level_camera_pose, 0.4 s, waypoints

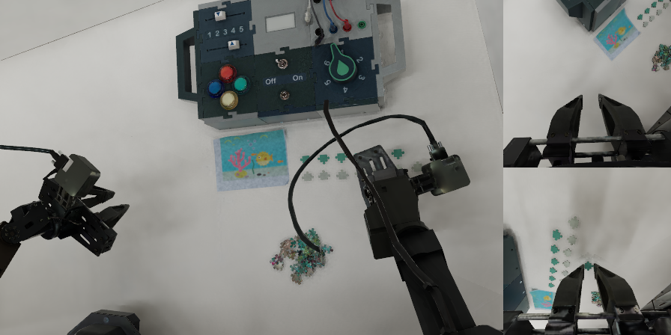R -28 822 8, -9 100 -1, 35 2 -94, 16. L -465 722 0, 23 94 24, 78 -3 -63, 30. Camera 859, -29 95 7, 96 29 0
R493706252491600499535502406016 L384680250523594524578497437030

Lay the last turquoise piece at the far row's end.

R503706266495600499520500402010 L384680250523595524578497437030
